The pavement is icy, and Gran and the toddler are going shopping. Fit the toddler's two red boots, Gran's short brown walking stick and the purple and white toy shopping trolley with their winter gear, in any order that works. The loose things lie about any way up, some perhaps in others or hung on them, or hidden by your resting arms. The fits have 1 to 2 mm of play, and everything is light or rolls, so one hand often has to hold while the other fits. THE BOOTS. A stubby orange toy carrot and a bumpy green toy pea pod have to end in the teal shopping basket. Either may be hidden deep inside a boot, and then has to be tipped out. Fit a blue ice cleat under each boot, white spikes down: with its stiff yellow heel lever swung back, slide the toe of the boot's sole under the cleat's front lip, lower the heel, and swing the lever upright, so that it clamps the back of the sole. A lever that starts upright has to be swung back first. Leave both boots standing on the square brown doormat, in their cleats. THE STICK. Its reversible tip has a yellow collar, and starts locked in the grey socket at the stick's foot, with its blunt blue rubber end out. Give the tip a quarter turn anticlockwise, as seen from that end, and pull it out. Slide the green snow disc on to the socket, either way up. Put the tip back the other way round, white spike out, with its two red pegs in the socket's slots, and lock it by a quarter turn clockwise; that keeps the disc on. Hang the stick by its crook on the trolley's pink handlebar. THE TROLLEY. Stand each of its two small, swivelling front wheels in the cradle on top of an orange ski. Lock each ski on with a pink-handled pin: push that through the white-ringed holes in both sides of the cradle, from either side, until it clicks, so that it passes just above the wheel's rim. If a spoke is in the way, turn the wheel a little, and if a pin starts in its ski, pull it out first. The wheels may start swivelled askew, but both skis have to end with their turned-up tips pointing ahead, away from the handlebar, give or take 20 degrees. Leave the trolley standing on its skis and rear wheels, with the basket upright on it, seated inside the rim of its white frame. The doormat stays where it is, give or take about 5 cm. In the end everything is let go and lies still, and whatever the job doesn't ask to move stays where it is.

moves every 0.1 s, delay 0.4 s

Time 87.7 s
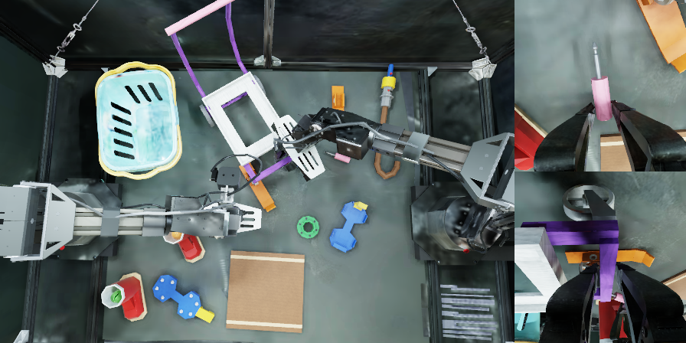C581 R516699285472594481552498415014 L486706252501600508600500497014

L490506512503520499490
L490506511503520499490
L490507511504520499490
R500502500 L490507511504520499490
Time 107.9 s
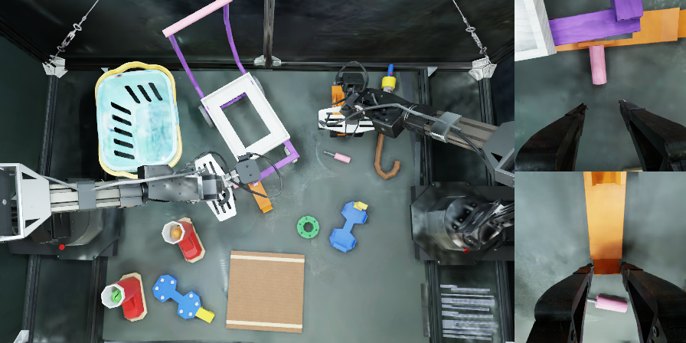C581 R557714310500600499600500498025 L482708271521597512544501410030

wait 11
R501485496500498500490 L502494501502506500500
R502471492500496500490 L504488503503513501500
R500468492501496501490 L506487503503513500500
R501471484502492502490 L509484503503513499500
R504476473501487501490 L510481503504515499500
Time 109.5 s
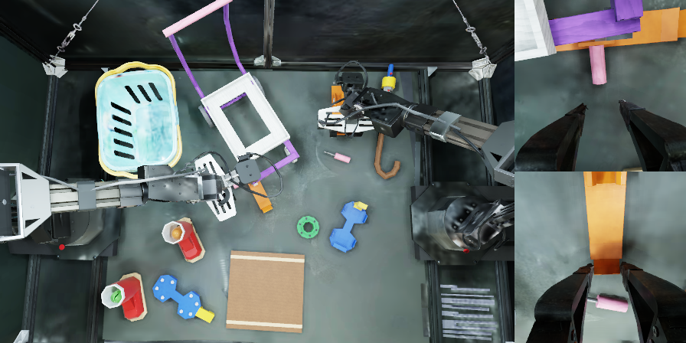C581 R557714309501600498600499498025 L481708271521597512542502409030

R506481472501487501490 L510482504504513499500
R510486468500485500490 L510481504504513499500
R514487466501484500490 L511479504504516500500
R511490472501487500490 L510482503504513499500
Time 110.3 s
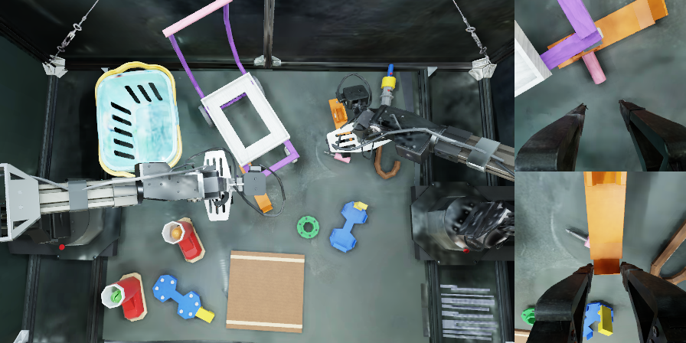C581 R560700293500600500597500525025 L483699272522597512506511401030

R521496470500484500490 L509484504504516500500
R517497476500487500490 L509486504503512499500
R510500488500494499490 L509487503504512499500
R505502496 L509486504505516499500
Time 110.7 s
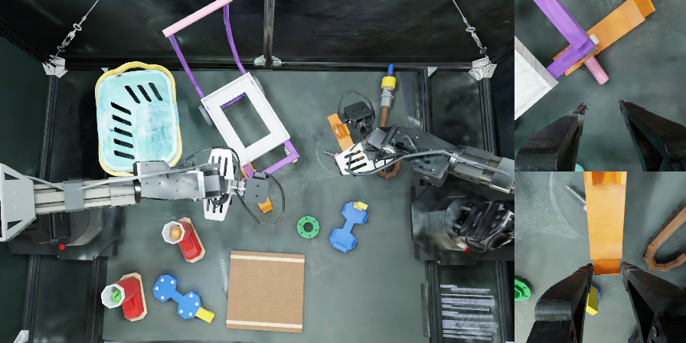C581 R565697285499600500592501540025 L485696273522597512489515402030

R504502498 L510485504505519500500
R504502498 L511486504505520500500
R504502498 L511487504505520500500
R503501499 L510489504506520500500
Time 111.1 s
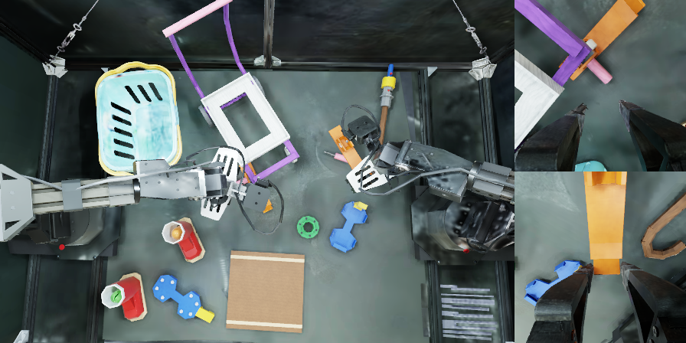C581 R568696279499600501586501550025 L486693274523597512470519407030

L510491504506520500500
L510492504506520501500
L510493504505519501500
L511495504505519501500
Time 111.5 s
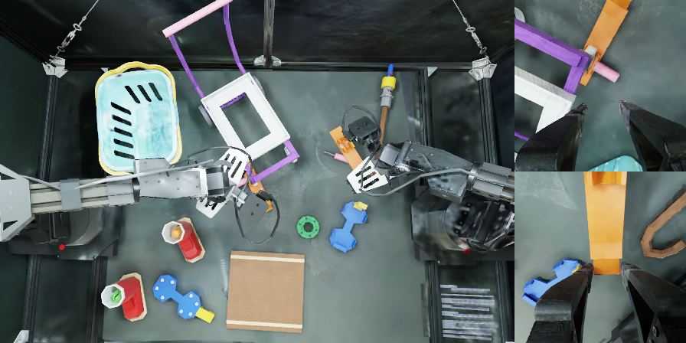C581 R568697279499600500586500550025 L488690275524596512445524420030

L511497504505520501500
L510499504506520502500
L510498504506519502500
L510499504506519502500
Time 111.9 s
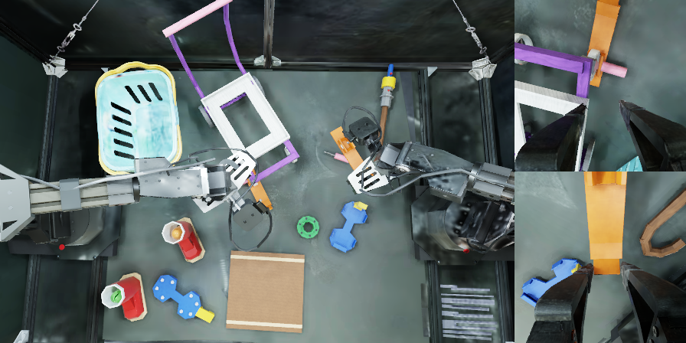C581 R569697279500600500586500550025 L491688276526596512426528438030

L510498504505520501500
L510499503505520501500
L510499503505519501500
L510499504506519502500
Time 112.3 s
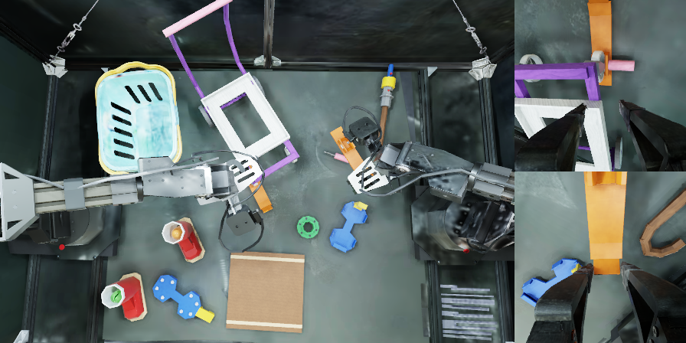C581 R569697279500600500586500550025 L493687277526596513412529462030

L511498504506519502500
L510499504506519502500
L510499503506520502500
L510499503506520502500
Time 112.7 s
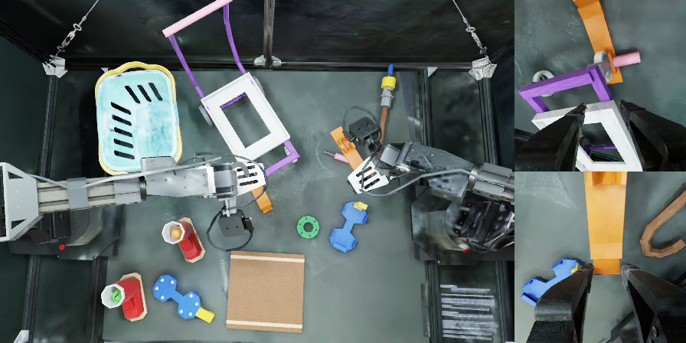C581 R569697279500600500586500550025 L495687277526596512405528489030

L510499503506519502500
L510499504506519502500
L510498503506520502500
L510498503506520502500
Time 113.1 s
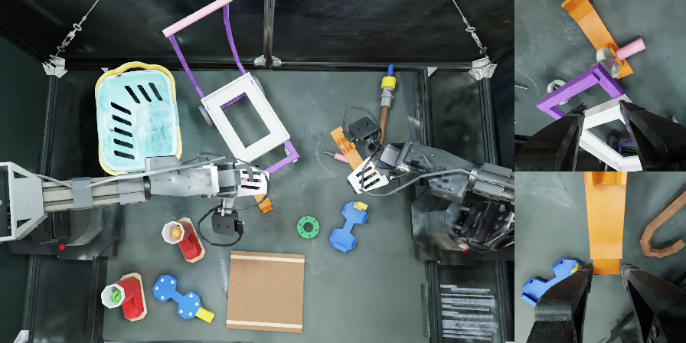C581 R569697279500600500586500550025 L497687278526596513404524516030

L510499503506519502500
L510499503506519502500
L509500503506520502500
L509499504506520502500
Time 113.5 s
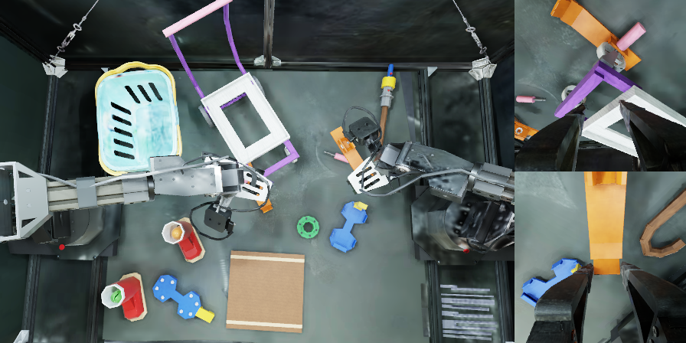C581 R569697279500600500586500550025 L500687278527595513411519542030

L509500503506519502505
L509499504506519503505
L509499504506519503500
L508499504506519502500
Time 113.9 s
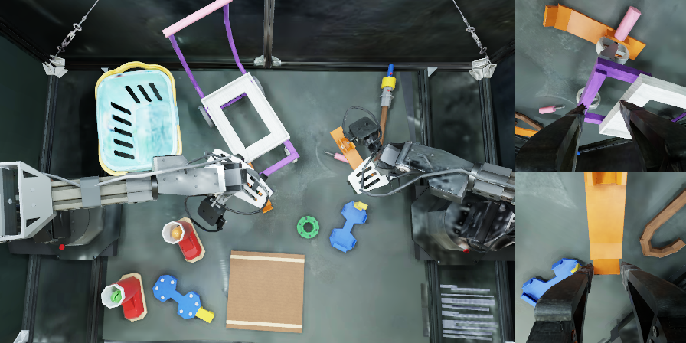C581 R569697279500600500586500550025 L502687278527595513425512565030

L506499504504511501500
L504500504502504500500
L504499504
L504499504
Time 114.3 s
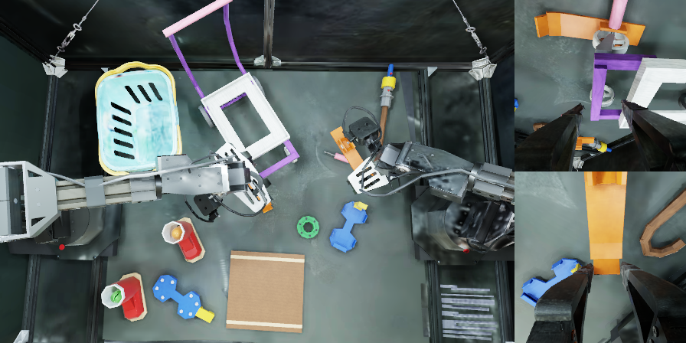C581 R569697279500600500586500550025 L504687278527595514444504583035

L503500503
L503500503
L502500503
L501499502
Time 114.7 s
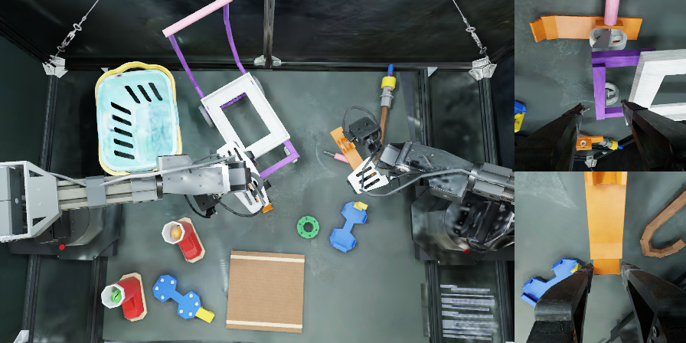C581 R569697279500600500586500550025 L504687278527595514447503585035

L501499501
hold
hold
hold
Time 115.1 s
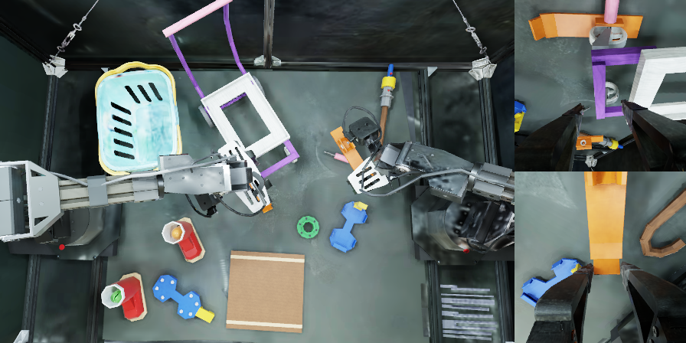C581 R569697279500600500586500550025 L505687279528595514447502585035

hold
L501511500499499500500
L501519499499499498500
L500521498
L499521498
L498520500
L499517501
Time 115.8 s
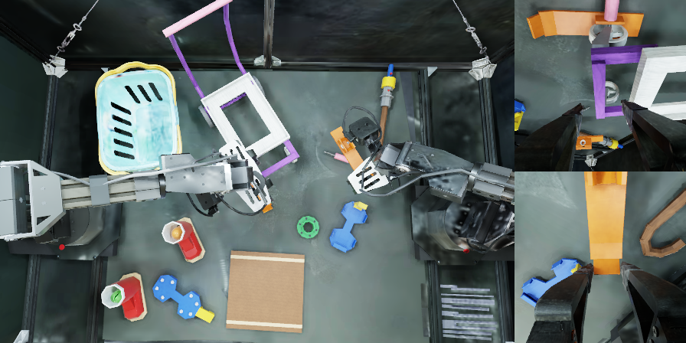C581 R569697279500600500586500550025 L506689279529595514447503585035

L497512500
L496511500
L497511500
L497512500
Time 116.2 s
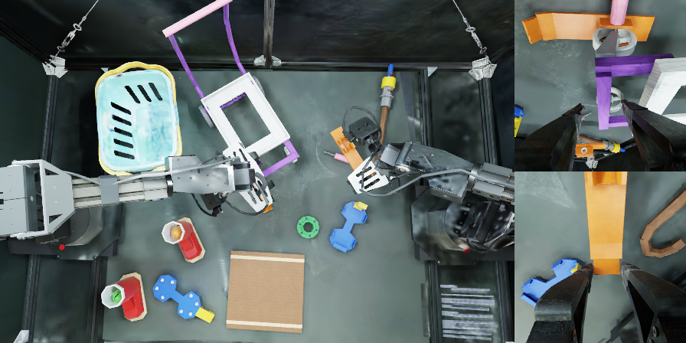C581 R569697279500600500586500550025 L507694279530594514447504585035

L497513501
L497512500
L497509500
L496506499
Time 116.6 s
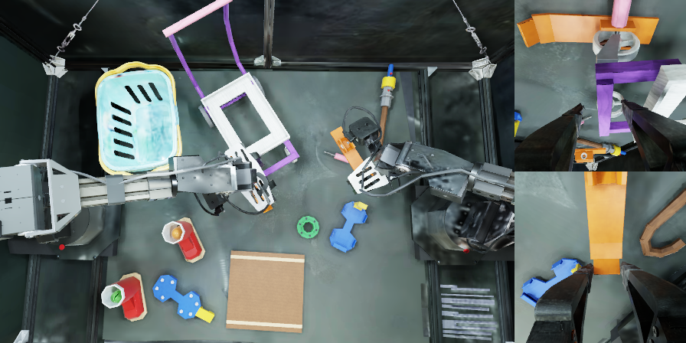C581 R569697279500600500586500550025 L508697280530594514447504585035

L496504499
L495504499
L496504499
L496504499
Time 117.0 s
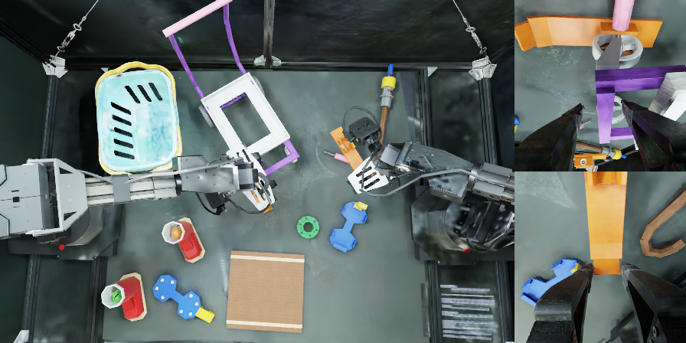C581 R569697279500600500586500550025 L509699280530594514447504585035

L496503500
L497502500
hold
hold
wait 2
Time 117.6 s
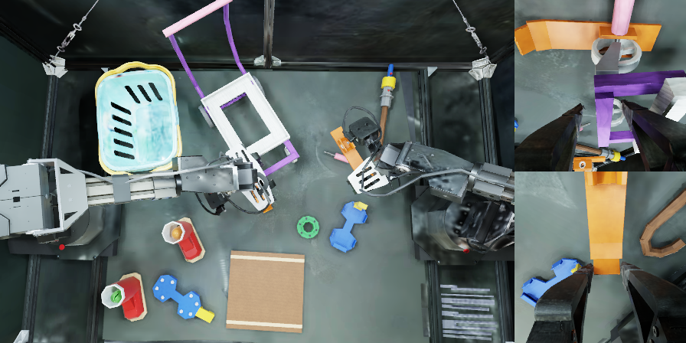C581 R569697279500600500586500550025 L508700280529595514447504585035

L500500499499499500465
L500500499500500500465
L500500500500500500479
L500500500500500500487
L500499500500500500487
L500500500500500500487
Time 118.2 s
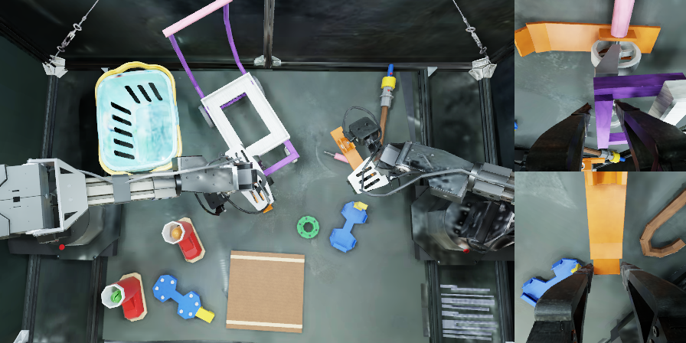C581 R569697279500600500586500550026 L508700280529595514446504584013

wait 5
R487503492 L500495501498500499490
R475506484 L499491501497500497490
R465509479 L499488502496500496490
R472507484 L499488502496499496490
R474509483 L500486502496499496490
R474511483 L500485502496499496490
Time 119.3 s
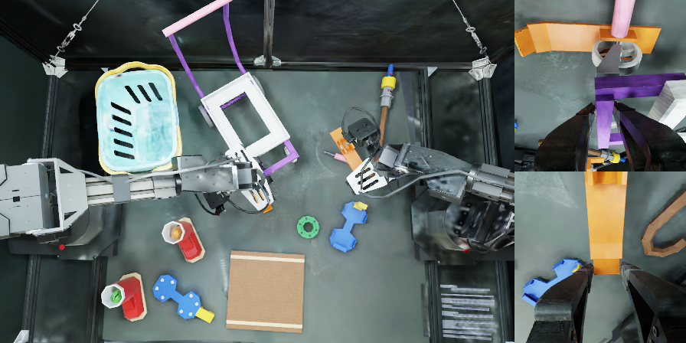C581 R566698276500600500587500550026 L507699280529595512447506584013

R474512481 L499485503496499496490
R478510484 L500486502496499496490
R486512490 L500489501498500497490
R490513496 L501492500
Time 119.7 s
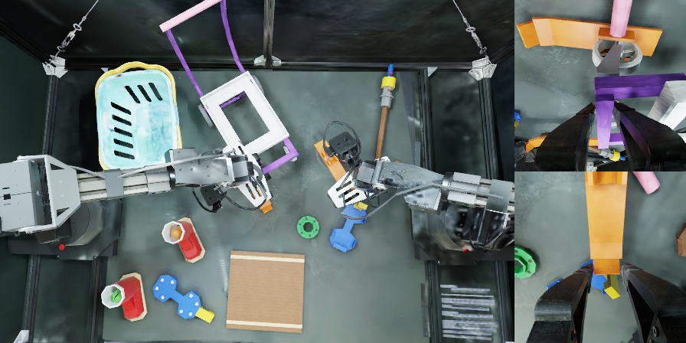C581 R558700271500600500586500550026 L507697281532594509447510584013

R493513498 L501494499
R495512498 L501494500
R497510498 L501494500
R499510498 L501494500
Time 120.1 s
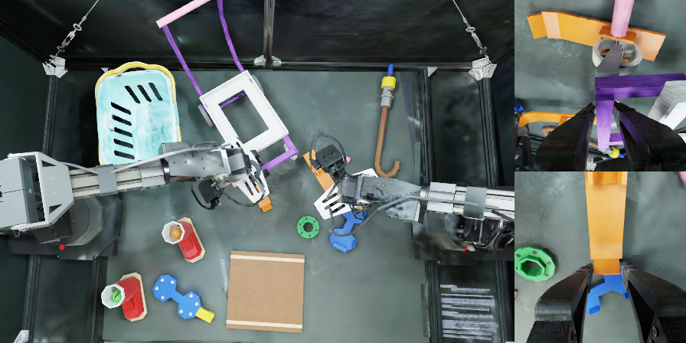C581 R552705265500600500586500551026 L507695281534594505447515584013

R500509498 L501494500
R500509498 L500496501
R500510498 L501497501
R501508499
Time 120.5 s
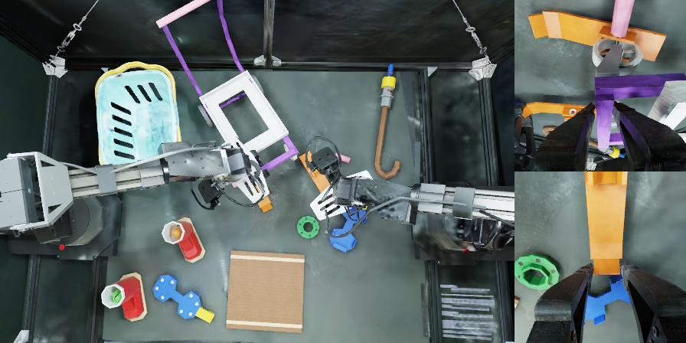C581 R550708265499600501586500551026 L507694281535594505447515583013

R502505499
R502503499
R501502499
R501502499
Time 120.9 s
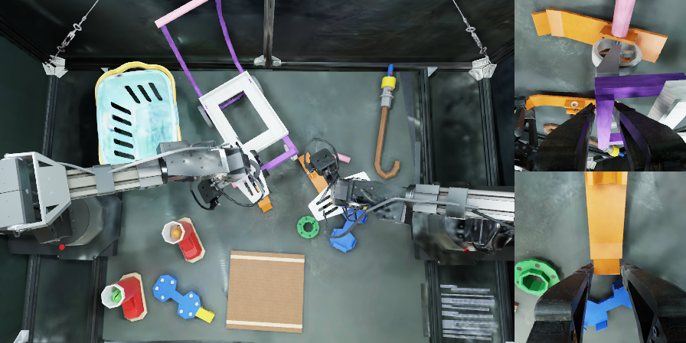C581 R550711265499600501586500551026 L507693281535594505447516583013

R501502499
R502502499
hold
hold
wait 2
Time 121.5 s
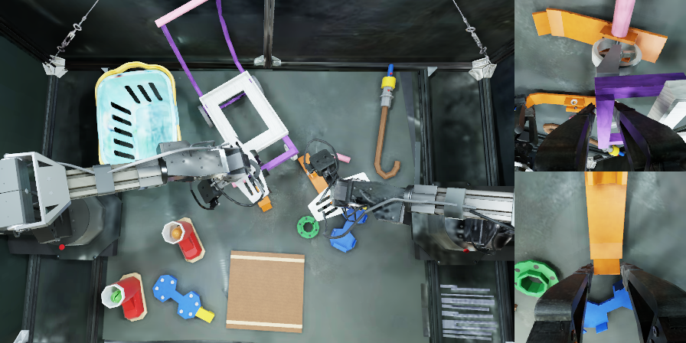C581 R550711264500600501586500551026 L506693281535594505447516583013

R493502506
R485503511499499501490
R479502517
R476500520
R477499520
R480498517500500501490
R484498515
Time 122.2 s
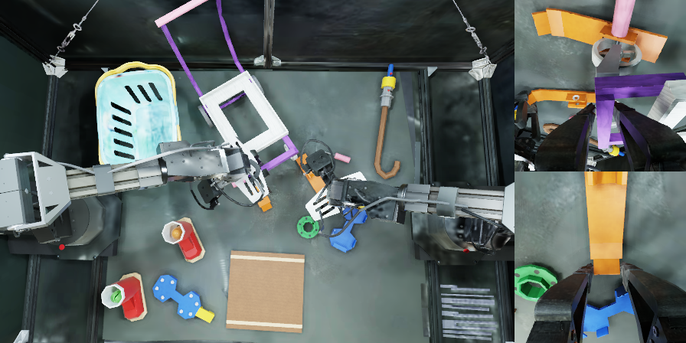C581 R547713266500600500585500552026 L506693281535594505447516583013

R488496511
R489496510
R490496509
R490496510
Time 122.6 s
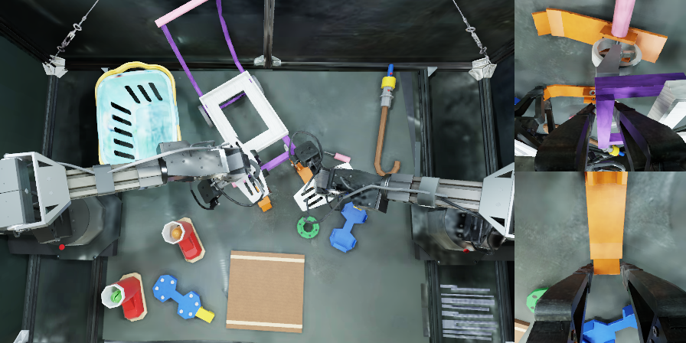C581 R542714270500600500585500552026 L506693281535594505447516583013

R490497510500499502490
R490497510
R490497510
R491496509
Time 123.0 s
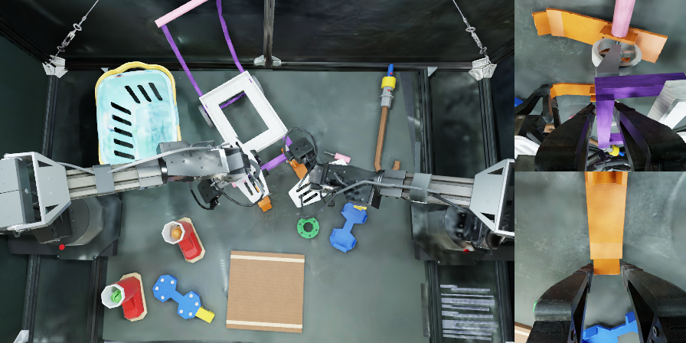C581 R539714272501600500585500553026 L506693281535594505447516583013

R494496507
R496497506
R496496506
R497497505
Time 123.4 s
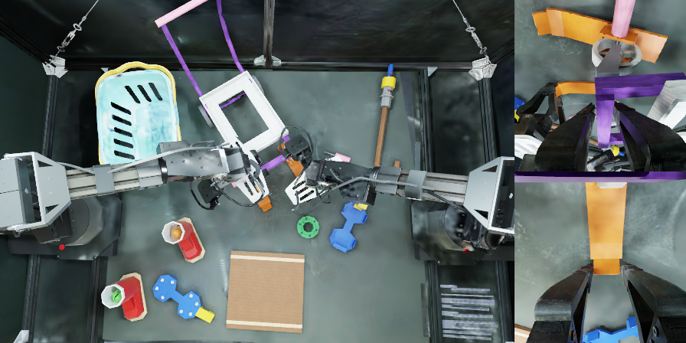C581 R537714274500600500584500554026 L507693281535593505447516583013

R497497505
R497497504
R497497503
R498498501
hold
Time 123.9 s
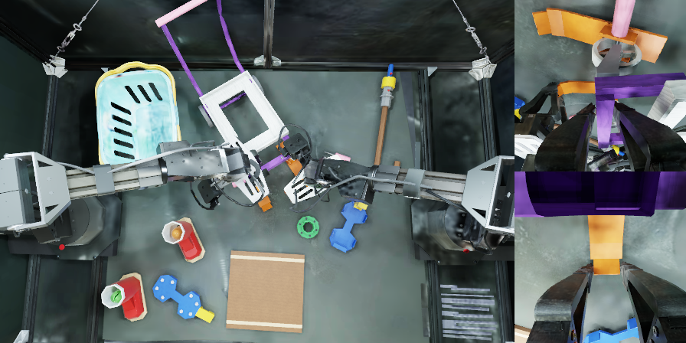C581 R536714275500600500584501554026 L507693281535593505447516583013

hold
hold
hold
R500495500
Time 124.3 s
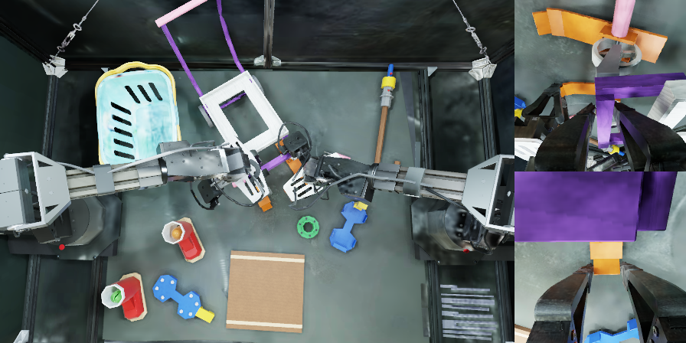C581 R536713276499600500585501553026 L507693281535593505447516583013

R501491501
R500488501
R499485501
R498487501 L500504499501500501490
R498491501 L500507499503500502490
R498496501 L501510497504500503490
R498500501 L501514496504501504490
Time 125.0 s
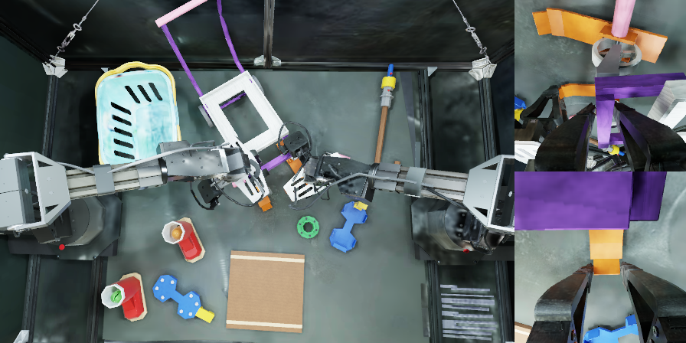C581 R536712275501600499585500553026 L507693281535593505447516583013

R498503501 L501515495504501504490
R499505500 L501514496503501503490
R501507499 L500513497503501503490
R503508498 L500513497503501503490
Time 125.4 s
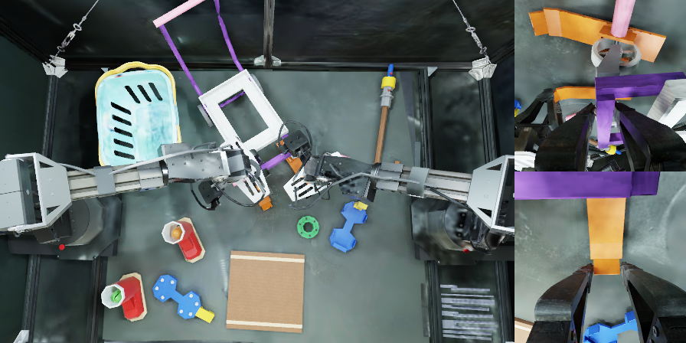C581 R536711275500600499585500553026 L507694281534594509446512583013

R503509498 L501514497503501503490
R503508498 L501514497503501504490
R503506498500500499514 L501510498502501503490
R503505498500500499513 L501507498
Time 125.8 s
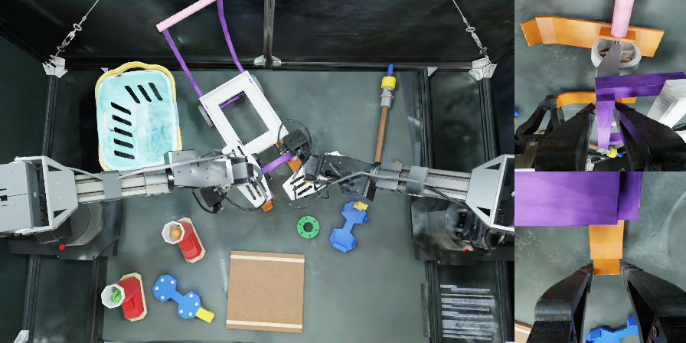C581 R535712276498600500585502553026 L507697281531594512446507584013

R503504498500500499510 L499507498
R504504497 L499507498
R504504497 L499506498
R503503498 L499506498
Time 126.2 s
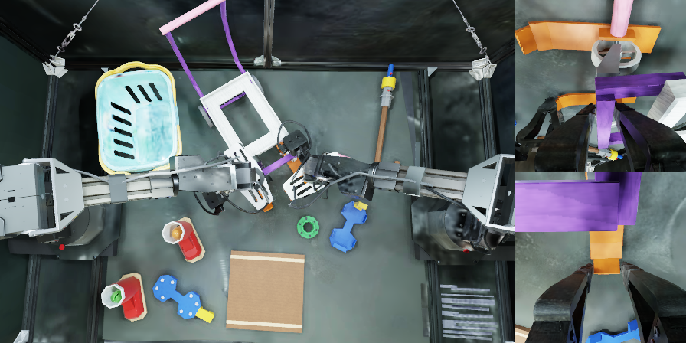C581 R535713276498600500585502553031 L507698280530594514446504584013

R502502498 L500505498
L500504498
L499503499
hold
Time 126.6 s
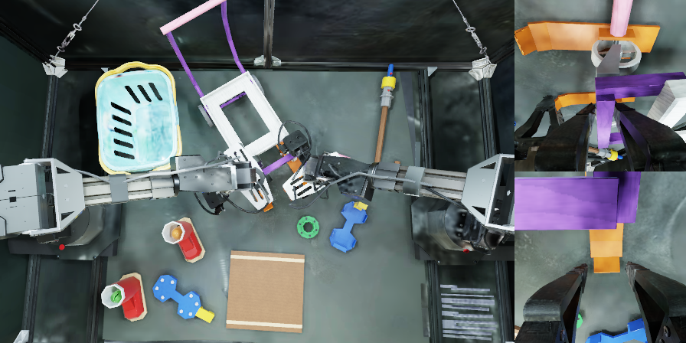C581 R536714276499600500585501553037 L507699280529595515446504584013

hold
hold
L500502499
hold
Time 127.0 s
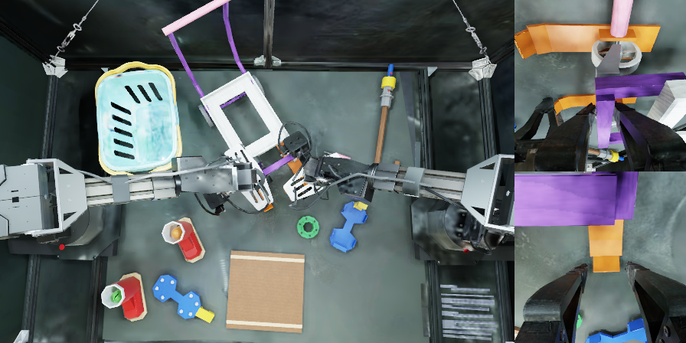C581 R536714276499600500585501553037 L507700280529595515446503584013

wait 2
R508483497500498501500
R517467494500496501500
R521465503501489505500
R523473513501483508500
R523484522502481509500
R523489529503483509500
R522492528505483508500
R522494526506483508500
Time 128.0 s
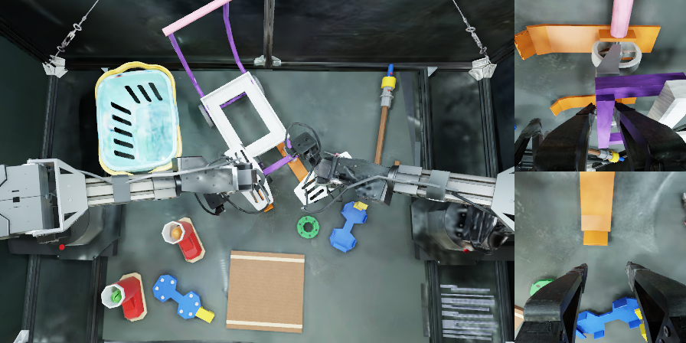C581 R543706275496600499576503565037 L507700280529595515446503584013

R514496517504490506500
R513495515504492505500
R513496513505490505500
R514496515505490505500
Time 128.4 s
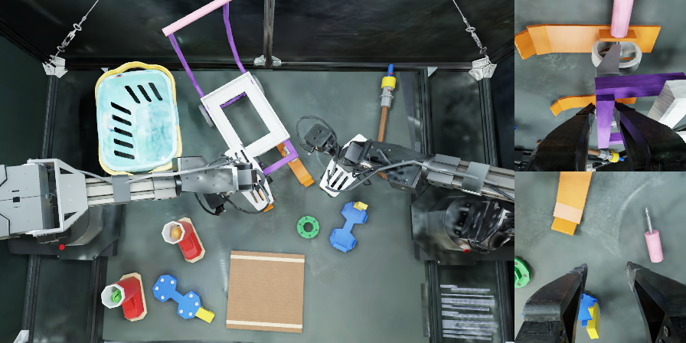C581 R551703283487599501557506582037 L507700280529595515446503584013

R509496512503494504500
R507497510503496503500
R507498509504496503500
R508498508504496503500
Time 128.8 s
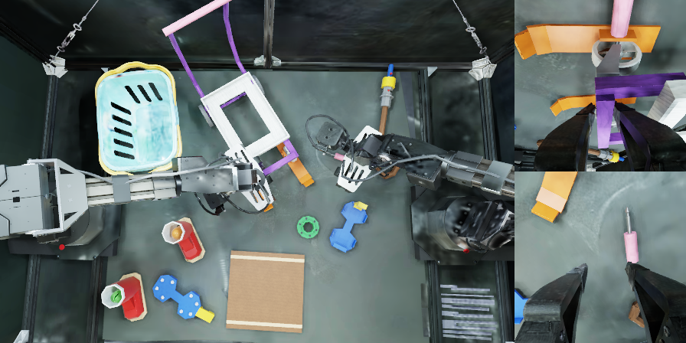C581 R555703287483598504547505588037 L507700280529595515446503584013

R507498509503496503500
R506498508502497502500
R506498507502497502500
R505498507503497502500
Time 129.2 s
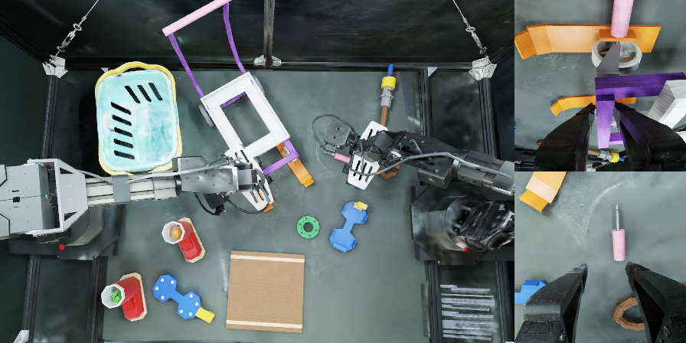C581 R559703289479598506539502592037 L507700280529595515446503584013

R505498507503498502500
R503498505
R501498504
R500498504
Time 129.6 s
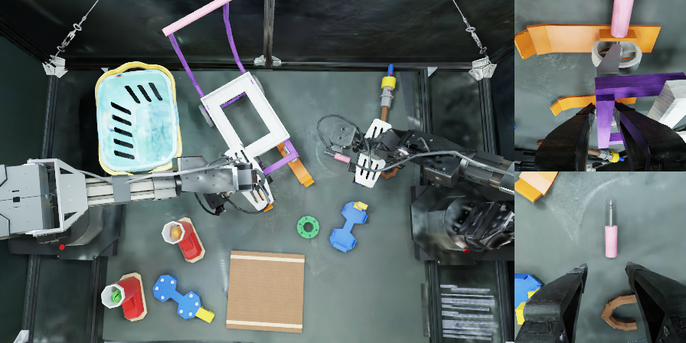C581 R561702291477597508533500594037 L507700280529595515446503584013

R501499503
R500499504
R500499503
hold
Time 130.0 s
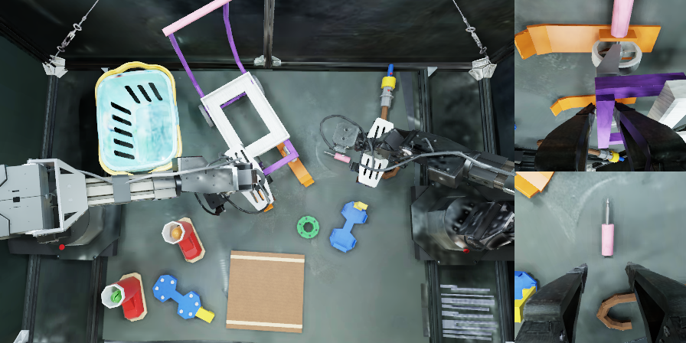C581 R561702291477597508532500595037 L507700280529595515446503584013

hold
hold
hold
R498510501
